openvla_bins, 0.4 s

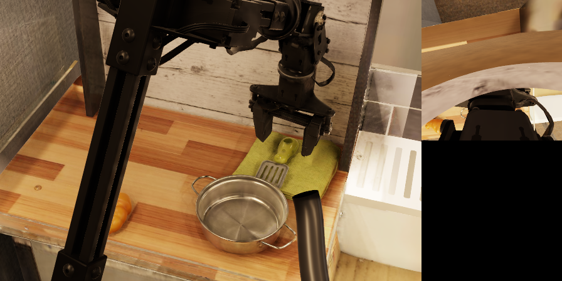R 90 -7 788, -1 74 68, 88 32 -34, 45. Camera 564, 0 -75 -66

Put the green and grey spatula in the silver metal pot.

130 137 139 129 128 127 203
